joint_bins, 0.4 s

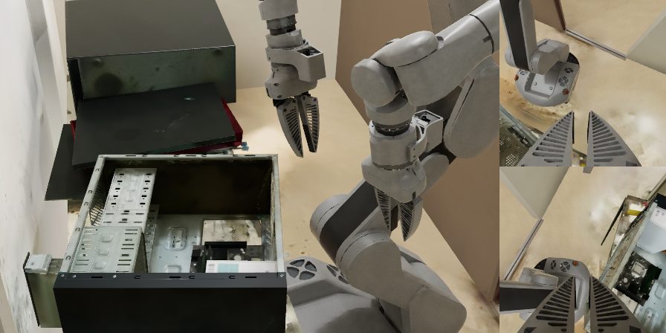R joints 33 -18 -102 -104 73 -55 30, 246 139 240, -8 33 -94, 98 18 -2, 24. L joints -68 66 161 -83 -1 -71 -63, 203 425 235, -24 -7 -97, -29 96 0, 25. Base. Camera 784 1166 978, -31 -77 -56, -93 38 0

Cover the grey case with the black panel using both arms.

128 128 128 128 128 128 128 55 128 128 128 128 128 128 128 56 122 118 133
